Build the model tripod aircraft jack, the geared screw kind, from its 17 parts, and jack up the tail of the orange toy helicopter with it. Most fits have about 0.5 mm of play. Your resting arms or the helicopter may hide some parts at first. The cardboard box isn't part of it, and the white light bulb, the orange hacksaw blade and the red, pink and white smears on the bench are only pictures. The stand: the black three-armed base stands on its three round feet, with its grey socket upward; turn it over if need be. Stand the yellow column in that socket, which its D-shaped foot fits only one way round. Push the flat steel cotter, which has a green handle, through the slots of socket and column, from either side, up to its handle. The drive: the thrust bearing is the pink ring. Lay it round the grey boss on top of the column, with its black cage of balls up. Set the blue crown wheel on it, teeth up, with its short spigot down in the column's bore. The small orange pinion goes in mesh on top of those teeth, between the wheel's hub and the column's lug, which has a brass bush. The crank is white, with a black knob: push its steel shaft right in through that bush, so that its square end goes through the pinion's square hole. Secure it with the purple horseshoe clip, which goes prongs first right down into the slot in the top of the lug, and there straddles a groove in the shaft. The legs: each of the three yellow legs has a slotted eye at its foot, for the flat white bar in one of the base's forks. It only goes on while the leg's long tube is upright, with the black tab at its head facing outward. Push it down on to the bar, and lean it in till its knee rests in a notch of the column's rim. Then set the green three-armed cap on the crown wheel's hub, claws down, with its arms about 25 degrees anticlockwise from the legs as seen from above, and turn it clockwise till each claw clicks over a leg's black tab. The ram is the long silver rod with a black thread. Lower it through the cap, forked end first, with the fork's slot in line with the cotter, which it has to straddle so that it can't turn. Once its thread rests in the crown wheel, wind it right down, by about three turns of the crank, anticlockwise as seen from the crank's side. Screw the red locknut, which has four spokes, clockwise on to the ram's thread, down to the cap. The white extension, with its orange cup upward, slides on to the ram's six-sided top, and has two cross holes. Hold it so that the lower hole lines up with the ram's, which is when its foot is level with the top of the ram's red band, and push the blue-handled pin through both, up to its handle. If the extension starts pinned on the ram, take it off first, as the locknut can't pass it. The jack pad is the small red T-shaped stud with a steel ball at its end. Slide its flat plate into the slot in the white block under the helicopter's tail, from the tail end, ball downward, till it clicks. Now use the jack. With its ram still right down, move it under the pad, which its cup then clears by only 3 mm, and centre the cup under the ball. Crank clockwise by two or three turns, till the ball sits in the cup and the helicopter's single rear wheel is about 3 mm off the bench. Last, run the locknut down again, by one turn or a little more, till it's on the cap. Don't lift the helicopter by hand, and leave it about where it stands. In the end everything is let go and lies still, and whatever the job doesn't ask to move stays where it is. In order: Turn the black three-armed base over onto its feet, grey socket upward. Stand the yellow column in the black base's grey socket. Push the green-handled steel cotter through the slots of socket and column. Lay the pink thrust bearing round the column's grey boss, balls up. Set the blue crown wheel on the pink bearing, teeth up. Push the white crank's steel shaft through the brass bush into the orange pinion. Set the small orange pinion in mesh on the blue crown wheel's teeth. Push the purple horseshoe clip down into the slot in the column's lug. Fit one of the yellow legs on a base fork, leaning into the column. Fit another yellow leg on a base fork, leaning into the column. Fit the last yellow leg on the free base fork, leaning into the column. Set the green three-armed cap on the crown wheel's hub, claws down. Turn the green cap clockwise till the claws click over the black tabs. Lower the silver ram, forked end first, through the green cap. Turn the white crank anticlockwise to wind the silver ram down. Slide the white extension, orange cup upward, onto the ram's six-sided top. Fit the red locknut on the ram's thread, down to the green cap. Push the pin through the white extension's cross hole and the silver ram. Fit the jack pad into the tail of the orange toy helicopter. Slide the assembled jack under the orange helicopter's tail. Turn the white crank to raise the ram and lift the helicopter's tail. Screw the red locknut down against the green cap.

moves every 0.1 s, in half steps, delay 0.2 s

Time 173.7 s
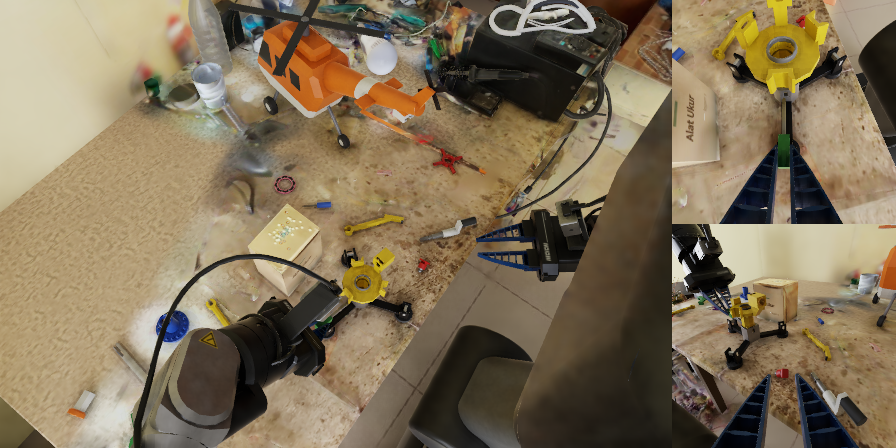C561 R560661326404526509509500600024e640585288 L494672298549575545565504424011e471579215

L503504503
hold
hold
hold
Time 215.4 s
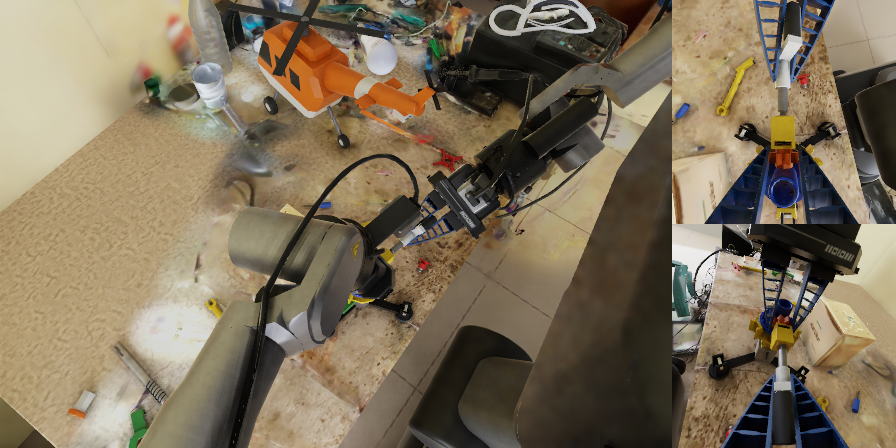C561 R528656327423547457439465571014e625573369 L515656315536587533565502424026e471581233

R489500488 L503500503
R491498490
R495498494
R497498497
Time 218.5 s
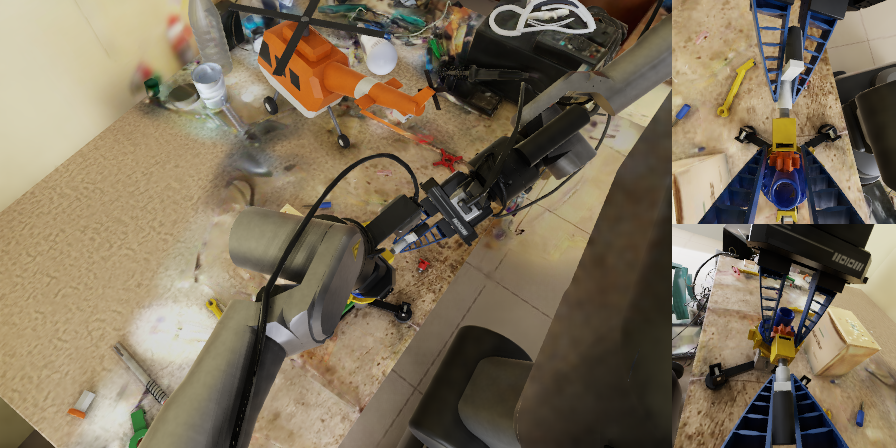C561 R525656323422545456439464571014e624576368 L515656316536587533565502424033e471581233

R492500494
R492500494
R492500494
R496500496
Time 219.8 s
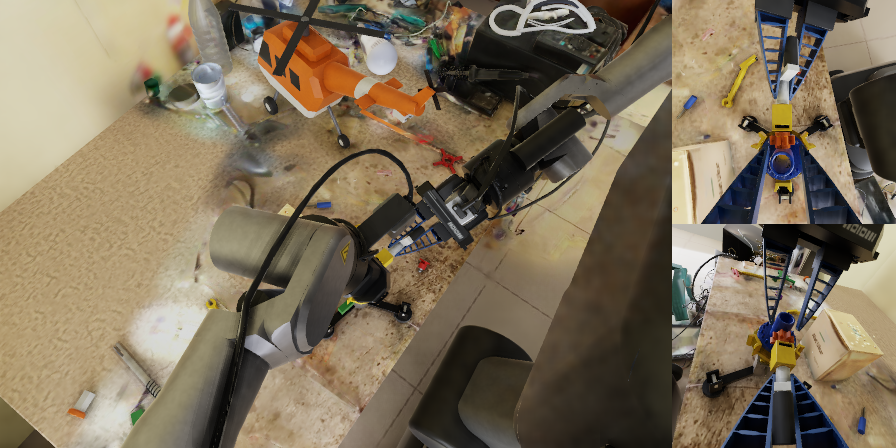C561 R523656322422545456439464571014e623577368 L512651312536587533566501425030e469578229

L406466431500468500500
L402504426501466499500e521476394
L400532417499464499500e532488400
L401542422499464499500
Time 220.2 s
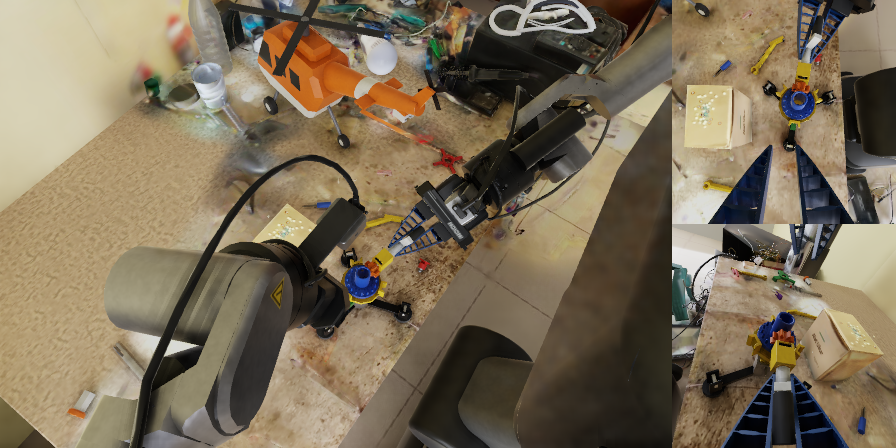C561 R523656322422545456439464571014e623577368 L496637301530587539578502438022e466565212

L404554425499466499500
L407560425500466497500
L415574428500468497500
L420586434499470499500
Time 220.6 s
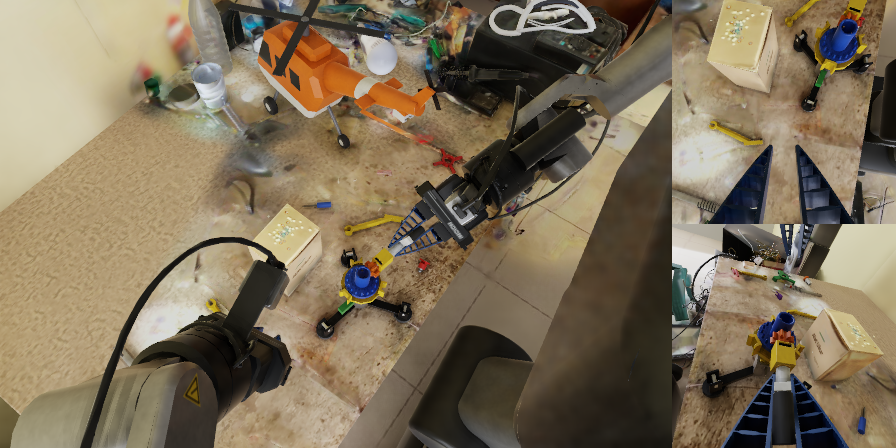C561 R523656322422545456439464571014e623577368 L473646284519587546592501460022e472563194

L432598445499474499500
L441606451500478497500
L460590464499484496500e523564511
L472570474500486497500e522554513
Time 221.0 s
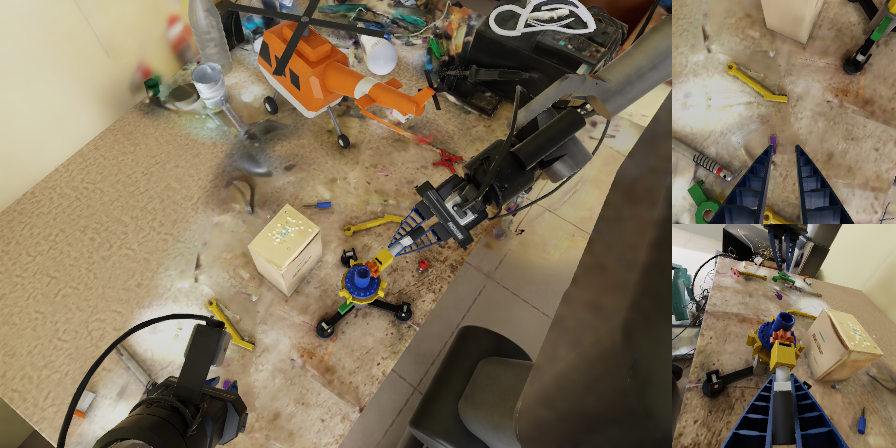C561 R523656322422545456439464571014e623577368 L457664272510586549598501478022e477568190

L485532495501492499500
L496510498
L500498506
L498500504
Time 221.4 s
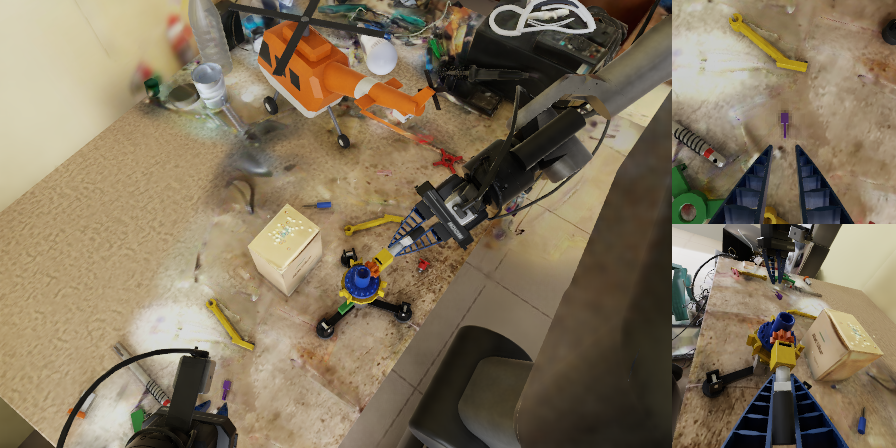C561 R523656322422545456439464571014e623577368 L452675267508587549599499485022e480576191

L498500504
hold
hold
hold
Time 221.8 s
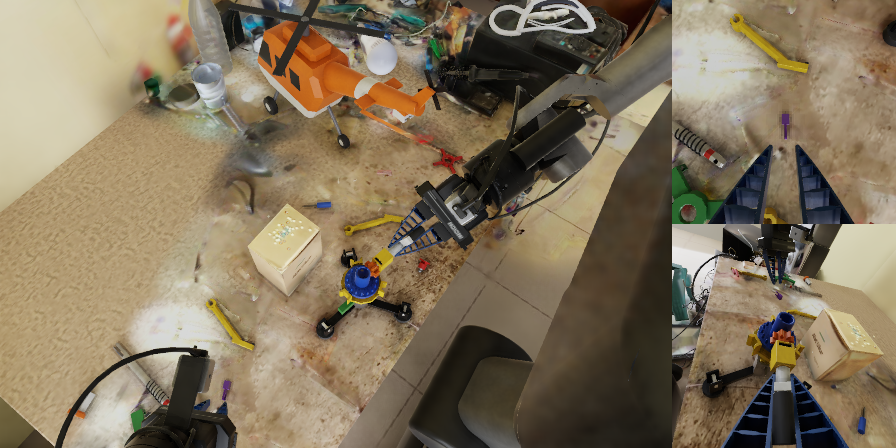C561 R523656322422545456439464571014e623577368 L452675267508587549599499486022e480577192

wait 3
L504516510
L504532520499502499500
L506532519
L502524514
L502520509
L502518509
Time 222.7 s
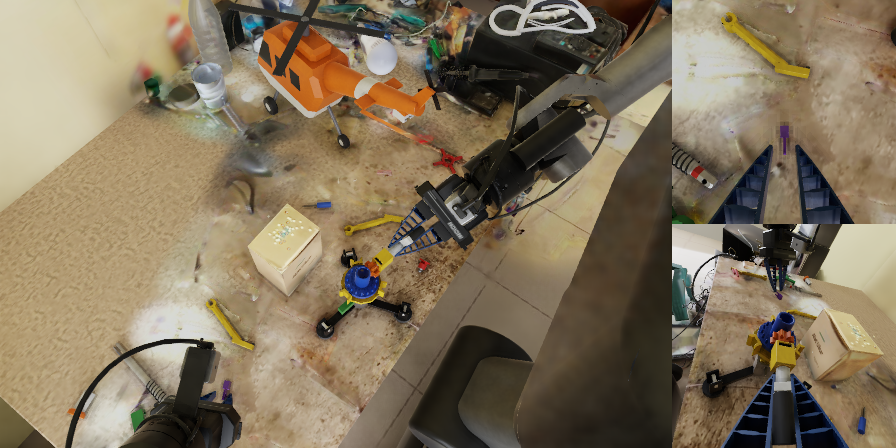C561 R523656322422545456439464570014e623577368 L453680270509587549599498485022e480580196

L500510503500500500478
L500504500500500500478
L499500499500500500491
hold
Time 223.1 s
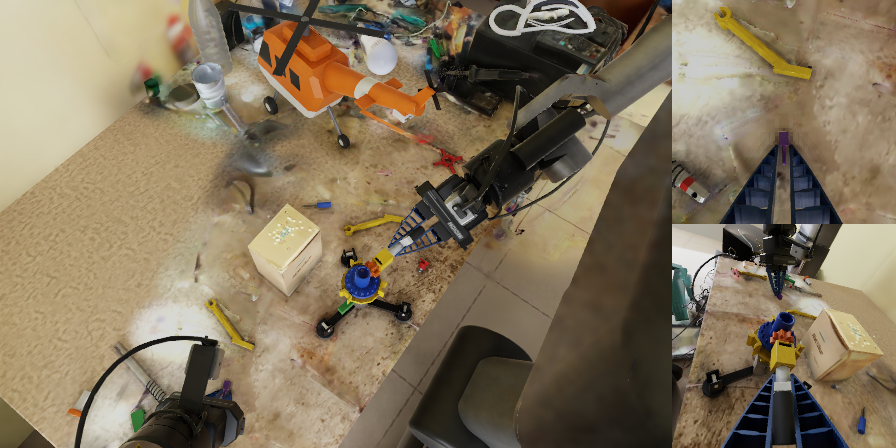C561 R523656322422545456439464570014e623577368 L453683272509587549599498485006e480582198

hold
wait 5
R500500500500500500518 L500482500
R500500500500500500518 L500464500
R506482495500500500515 L541446510523510499499
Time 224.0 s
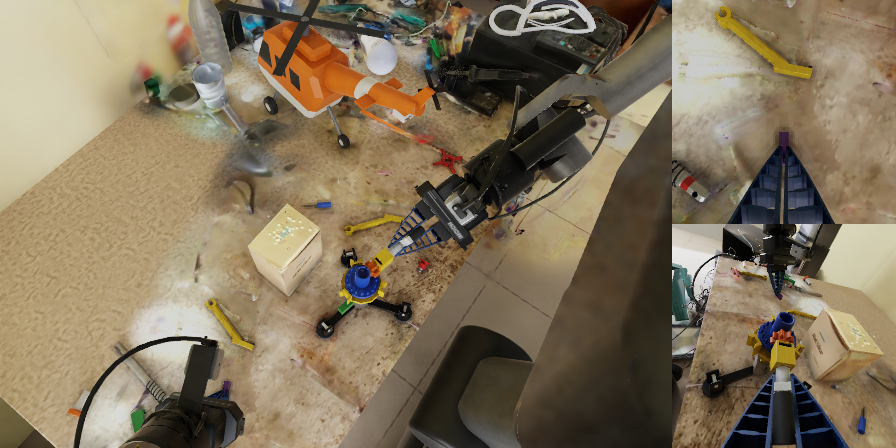C561 R523656322422545456439464570015e623577368 L453682272510587549599497485002e480582197

R512464492 L582436521546520497499
R515440490491504502500 L614442517554520492499
R516424488483508505500 L618442521559520491499
R501424486461520510500 L618440534563514495499
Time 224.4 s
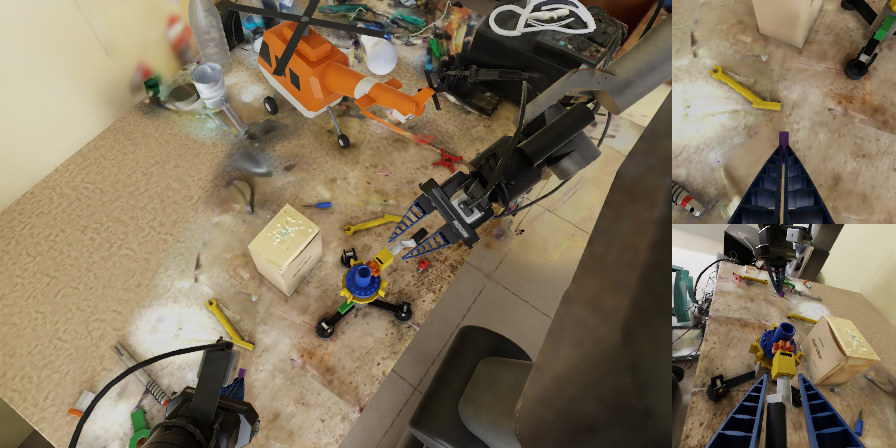C561 R524652321423545456439464570030e624575368 L461672275515577562597500476002e483580190

R482434486444528515500 L609436545562508501499
R477442489438530515500 L597430558563498508499
R475442490438530515500 L585424569564488512499e639568518
R481452493450526513500e525542441 L575422578563476517499e653568540
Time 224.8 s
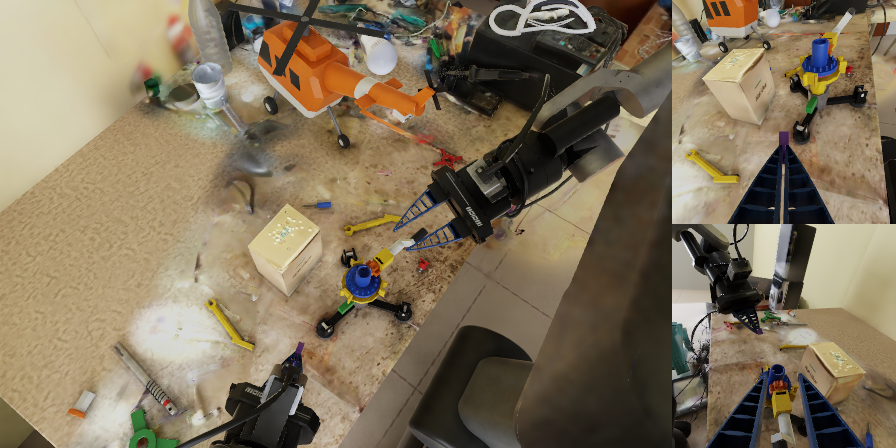C561 R522636317413524457453484587030e632575363 L486657284524539589593517467002e506591183

R488466495463520509500e523534445 L560420586563470519499
R496484501483512505500 L557420588561468518499
R500496503496504501500 L554422588560466519499
L545440569547474514499
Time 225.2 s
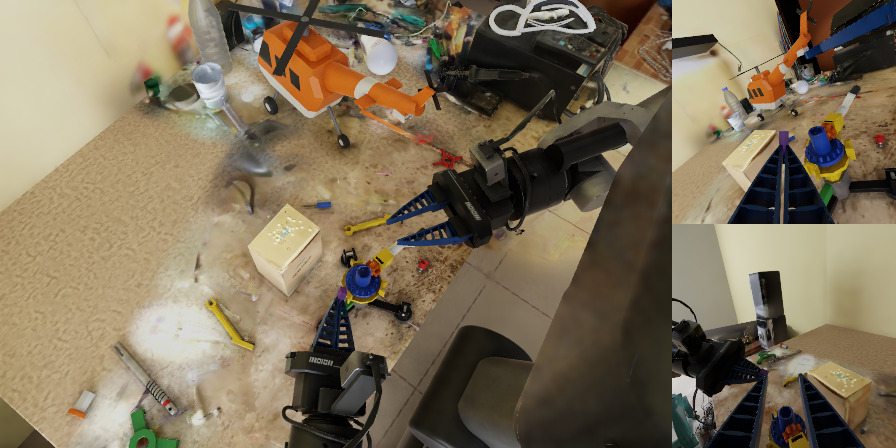C561 R519627315406505466467510594030e635582354 L501641301507496600591541495002e533604193

L532456552535480509499
L514480525517490504499e507508529
L504492510506498498499e491502502
hold
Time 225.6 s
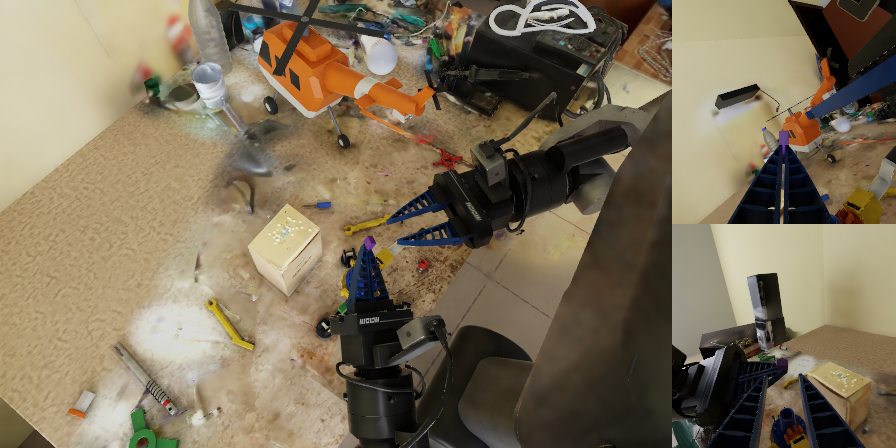C561 R519627315406504467468511594030e636582353 L509630313493466594585547524002e548609210

hold
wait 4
R482500495
R464502489
R461498489
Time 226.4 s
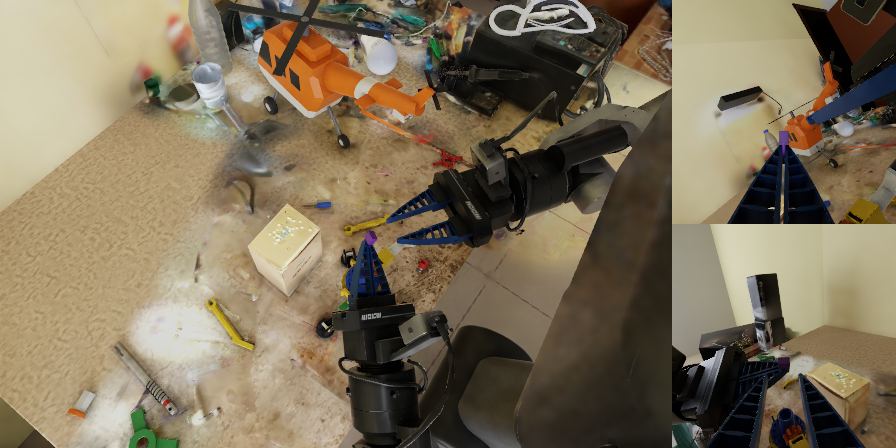C561 R518627315406505467468510594030e636583353 L509629314492465593585547524002e547609210

R469500490499498501500
R478500490
R482502492
R490500495500500500470
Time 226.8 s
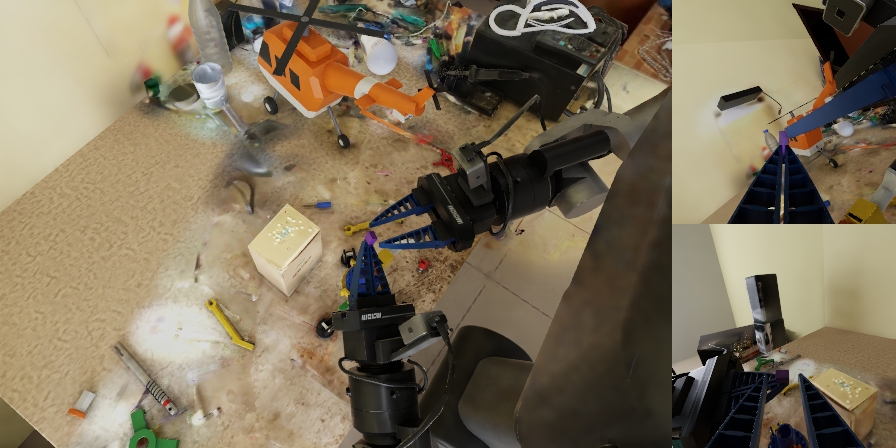C561 R512626314406504467468511594030e632587352 L509629314492465593585546524002e547609210

R495500497500500500469
R499502499500500500483
R499500499500500500488
R499500499500500500488
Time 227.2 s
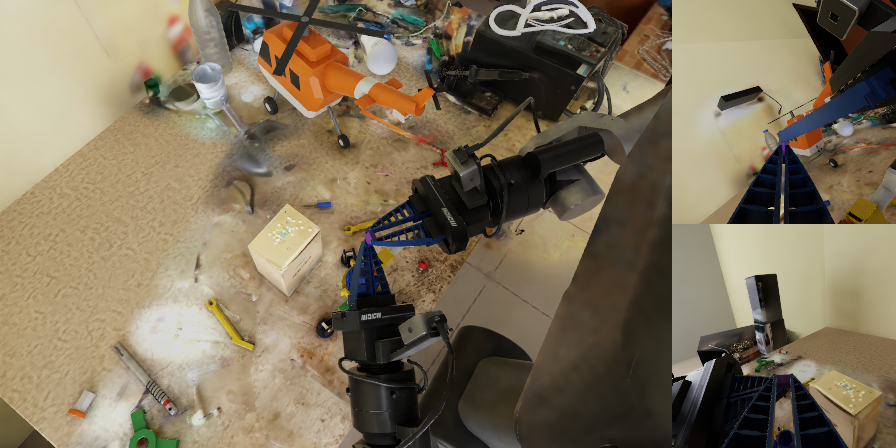C561 R510627313406504467468511594013e631588352 L509629314492465593585546524003e547609210

R499500499501500501488
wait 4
L500500500500500500514
L500500500500500500512
L500500500500500500508
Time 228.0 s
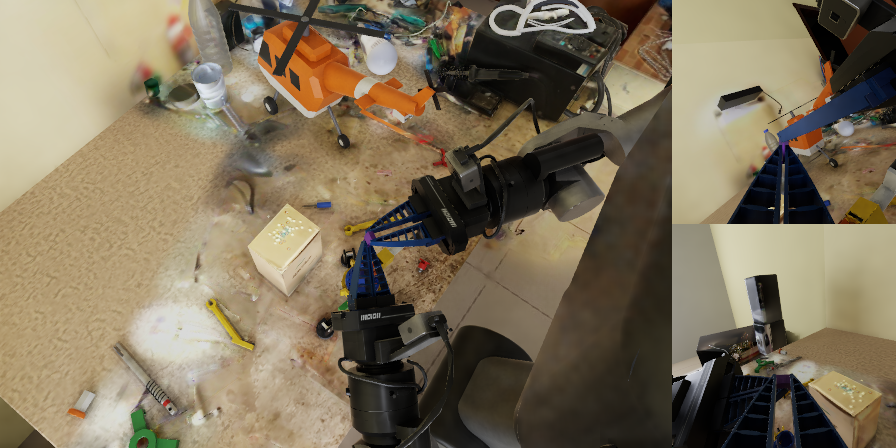C561 R510627313406503467468510594013e631588352 L509629314492465593585546524004e547609210

hold
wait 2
L502506487
L502510475
L496530450495500491500
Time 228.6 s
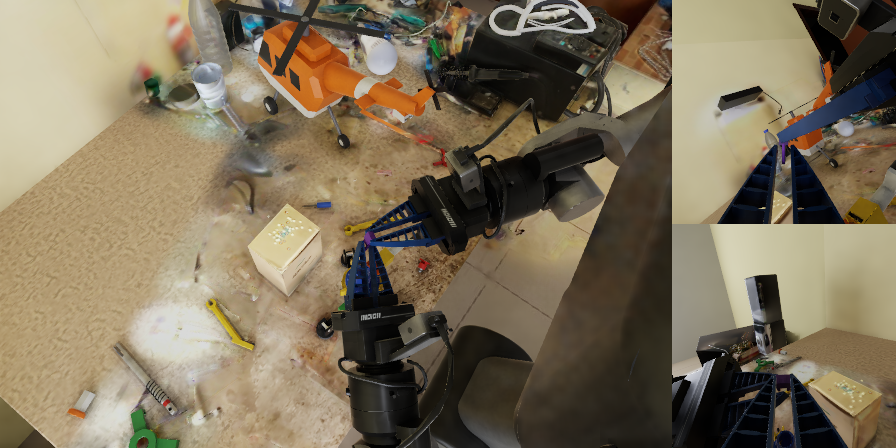C561 R510627313406503467468510594013e631588352 L509629314492465593585546524013e547609209

L491542436490500482500e485486447
L486564427481498466500e484478431
L486576427474500453500
R504514502508490491490 L485578425473502449500
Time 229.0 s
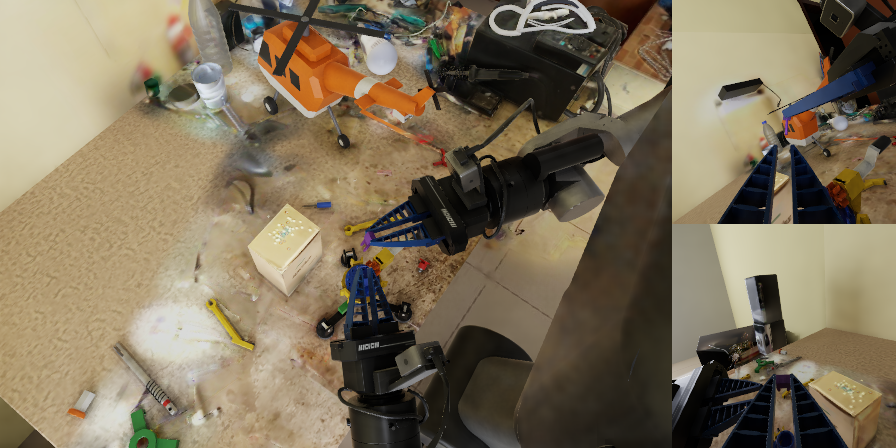C561 R510627313406503467468510594013e631588352 L508636304489470595589539522013e546607203

R508528503515482484490 L481576424473500449500
R512538508523472477490 L484560440478500460500
R515546508529466472490 L490544455485500471500
R516548512533462471490 L494520478494500487500
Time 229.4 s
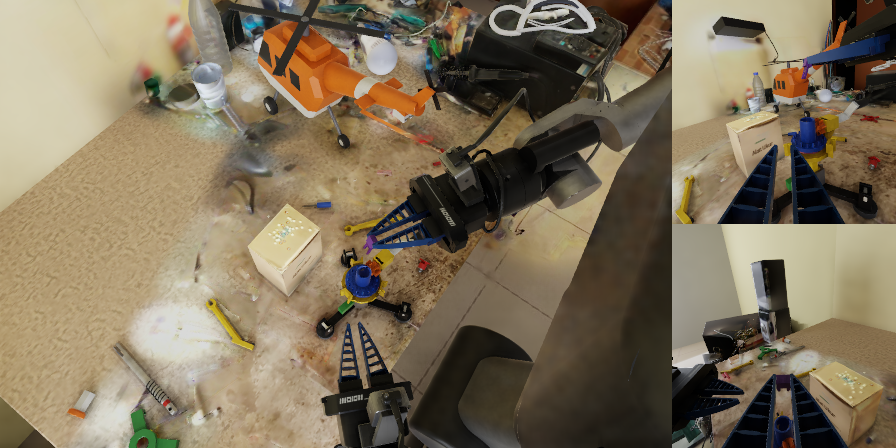C561 R512631313410514460460507592013e627584359 L505651289483493598598508517013e543602191

R515548511533462471490 L498508491
R511538512525470477490
R505524509519478486490
R502514506512488492490
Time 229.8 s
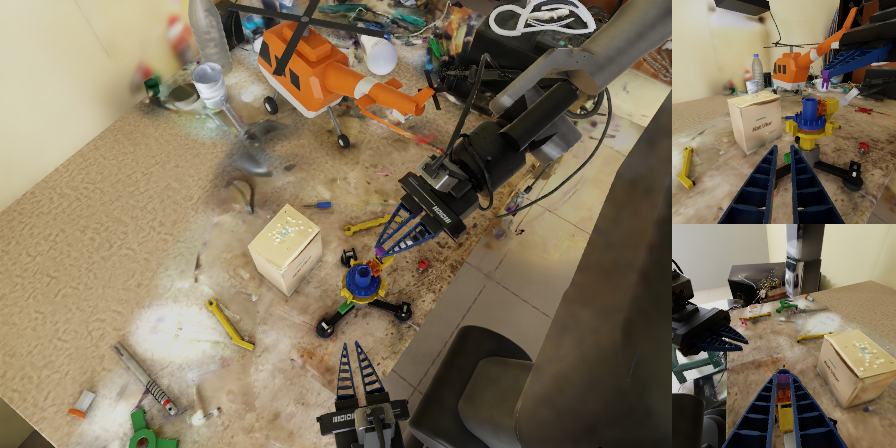C561 R516642315427541445440501580013e614571376 L504655285483499599599500517013e542600188

R498502504504496499490
hold
hold
hold
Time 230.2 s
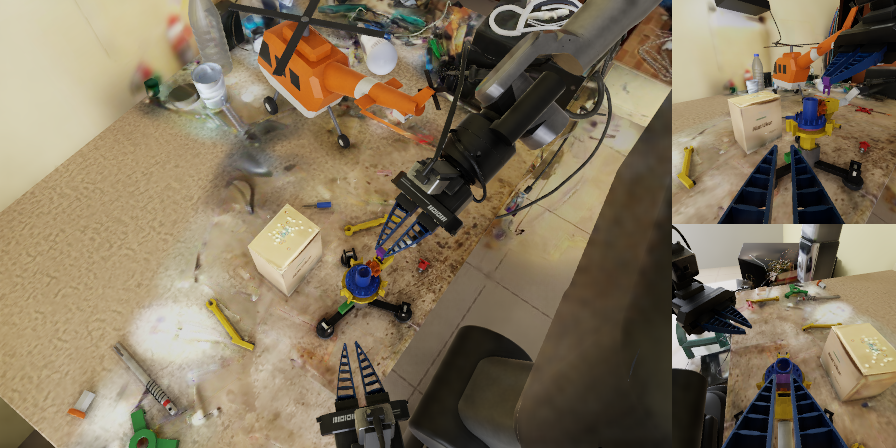C561 R516644316434548443434498575013e606566380 L504655285483499599599500517013e542600188

hold
R501504501
R501508501499502499490
R501510501
R500508500
R499508499
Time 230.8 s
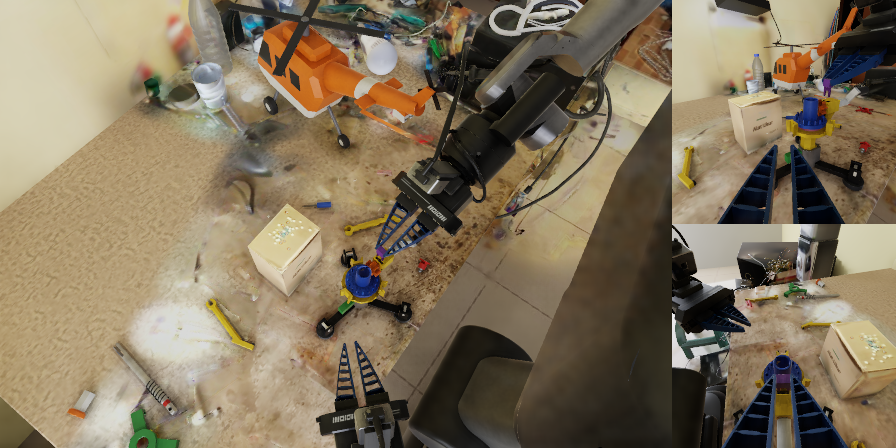C561 R516645316434548443434499575013e607566380 L504655285483499599599500517013e542600188

R499506499
R500508497
R501508499
R500506497
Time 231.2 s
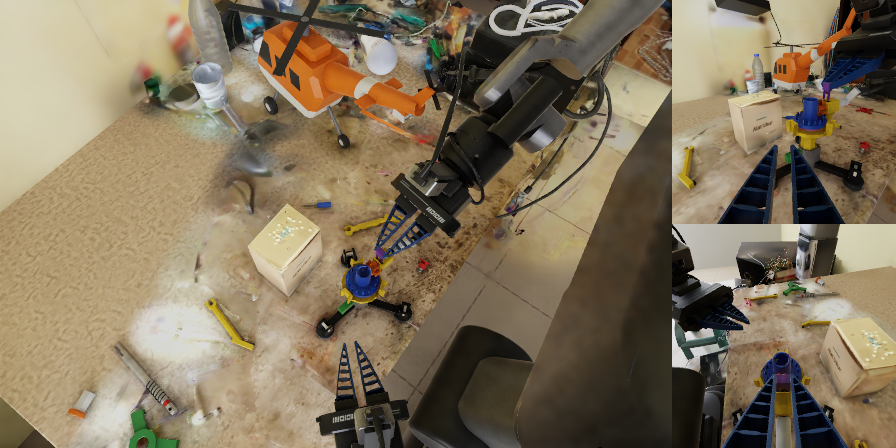C561 R516647316433548443435499576013e606567379 L504655285483499599599500517013e542600188

hold
hold
hold
hold
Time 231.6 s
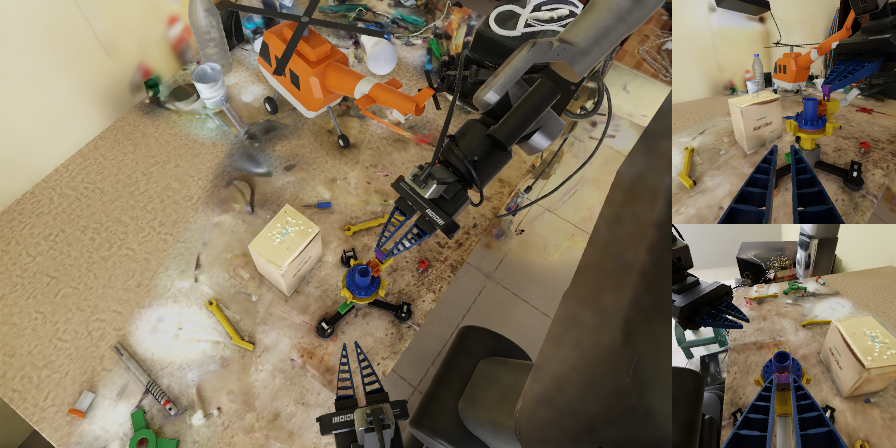C561 R516647316433548443435499576013e606568379 L504655285483499599599500517013e542600188

R500504500
R500508500
R500506500
R501506499
R501508499
R501506499
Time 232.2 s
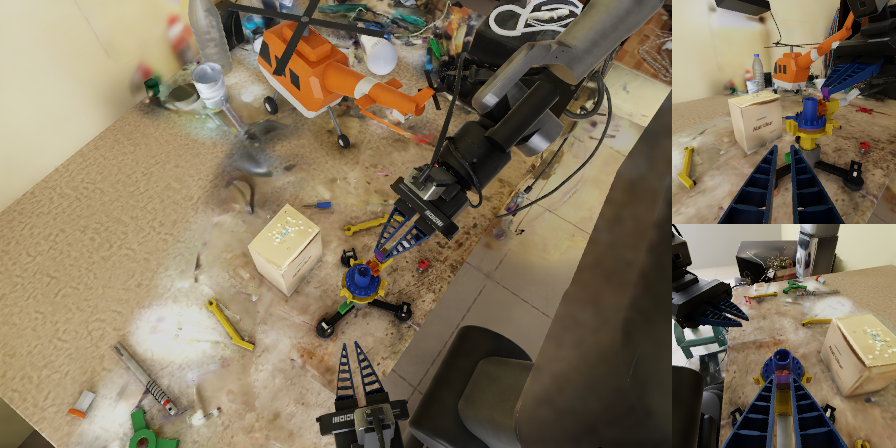C561 R516648316433548443435499576013e606569379 L504655285483499599599500517013e542600188

hold
hold
hold
hold
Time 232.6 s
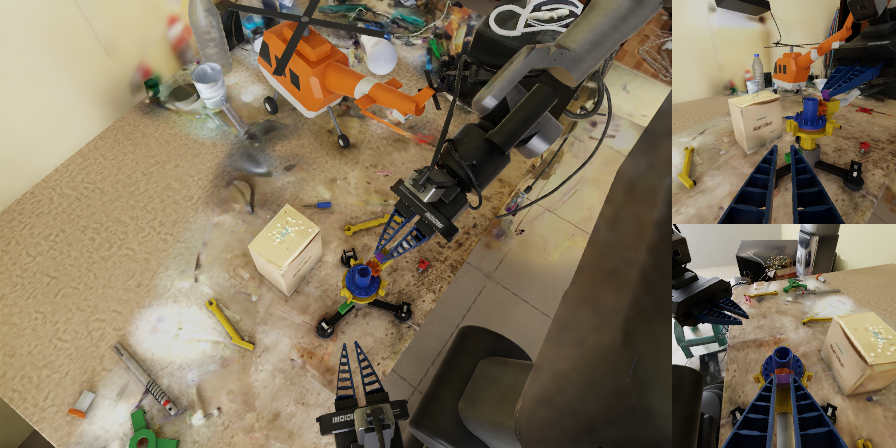C561 R516649316434548443435499576013e606570379 L504655285483499599599500517013e542600188

R500504500
R500508500
R500510500
R500506500
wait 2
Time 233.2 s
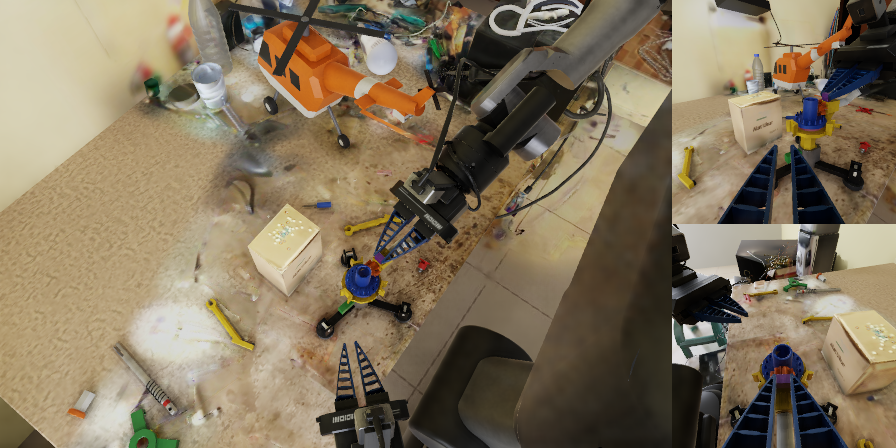C561 R516651316433548443435499576013e606570378 L504655285483499599599500517013e542600188

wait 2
R500500500497500500514 L477510480489490494500
R500500500497500500510 L453520459479480489500
R509494508500500500507 L429530432470470484510
R517484517 L414536418464464481510
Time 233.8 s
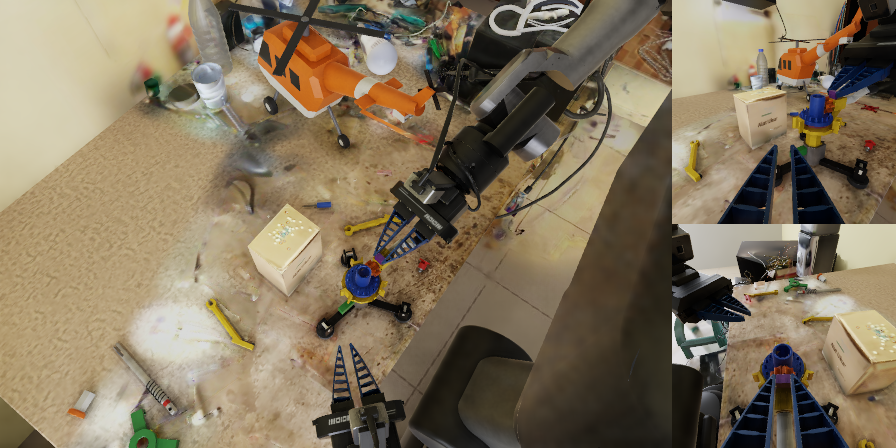C561 R516651316433548443435500576018e606570378 L500657283479505598598498522013e542599187

R546472518501498499500 L407538414461464481512
R567464515503496497500 L407538414461464481507
R591462503502494496500 L407536414461462481500e485470468
R605466489500492494500 L410536414463462479500e464472468
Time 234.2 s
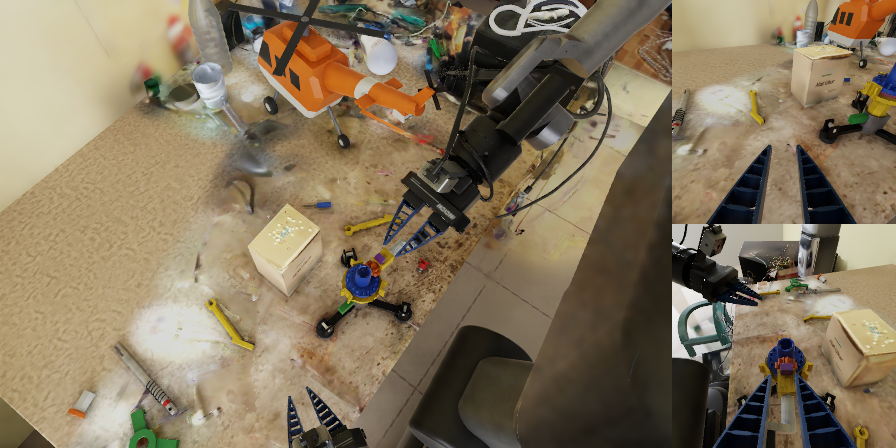C561 R521648318434548442434500575022e609566379 L485664269460529587590494543024e545592179

R588510491491510505500 L410534417461464481500
R548528500491518508500 L447518456479482489500
R549560504485530510500 L447516461479482489500
R511576512483534523500 L445524450475476487500
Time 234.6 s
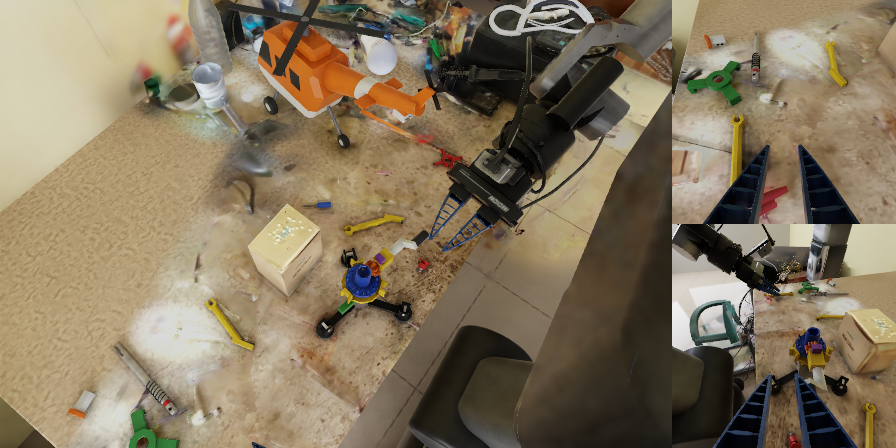C561 R539644318433546442434499575022e621559376 L464673250445559559572498569028e536586172

R489608518482540519500e530640401 L443514457476482491500
R464580516489530515500e503612419 L476508482490490495500e448486495
R465558515494520508500 L490500498e469488495
R477526510498508504500 L504502502
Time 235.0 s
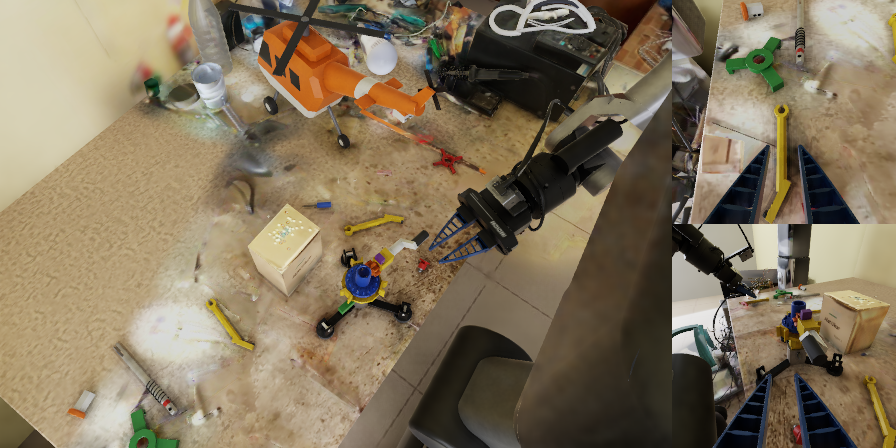C561 R539659320416529454452499588022e629578363 L454677241443571542561503579028e526585171

R488506505
R496498504
R496498504
R496498504
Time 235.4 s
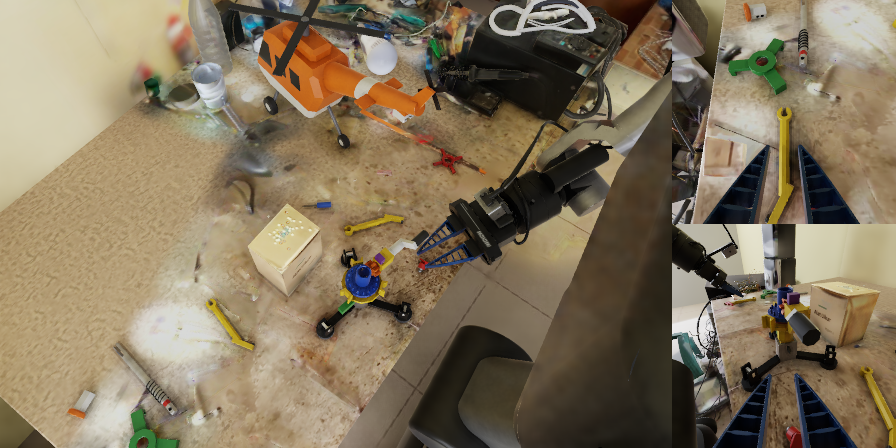C561 R536665321413527459457500590022e627586357 L454677241443571541561503579028e522584171

R496498504
R497498503
R497498503
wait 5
L490512509499502499500
L478526517496502498500
L473522521
L482518519
L488516513
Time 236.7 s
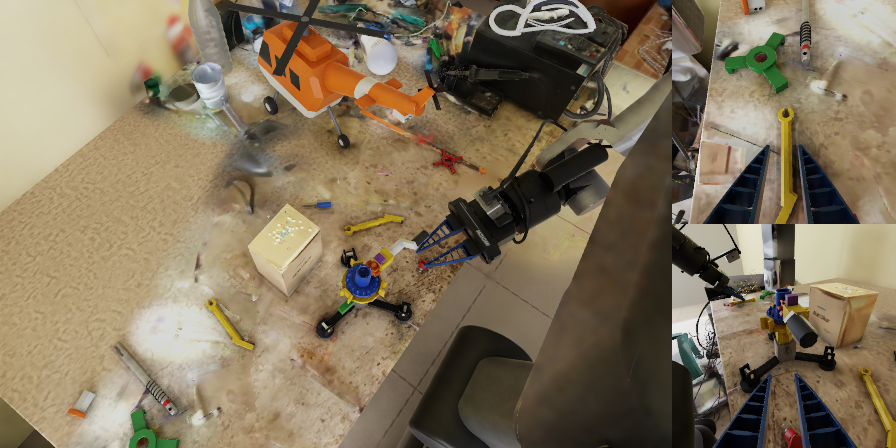C561 R536664322413526459458500591022e627586358 L451680242443572540562505578028e519585172

L489512512
L494504511500500500473
L498500510500500500473
L500500506501500499485
